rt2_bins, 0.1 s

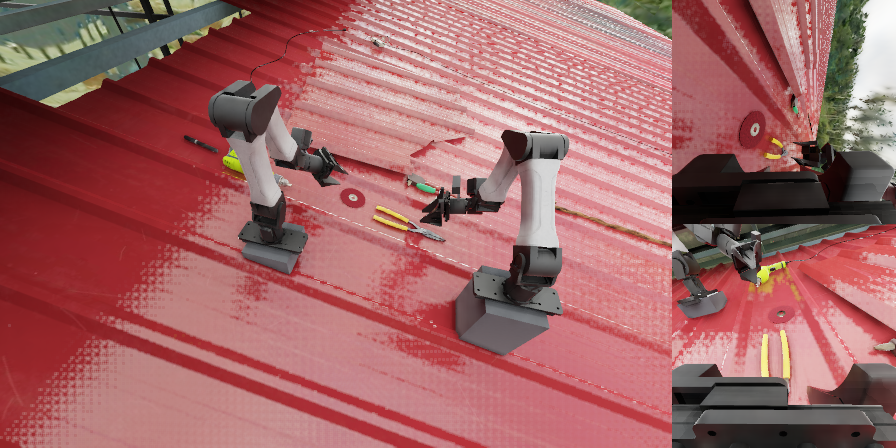R 332 -117 -28, 4 96 -29, 97 -10 -20, 67. L 288 199 120, 63 -54 -55, 29 -50 82, 46. Camera -421 19 717, 63 18 -75, 27 -96 0

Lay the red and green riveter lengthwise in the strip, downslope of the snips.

0 145 119 127 123 126 126 46 128 128 128 128 128 128 100
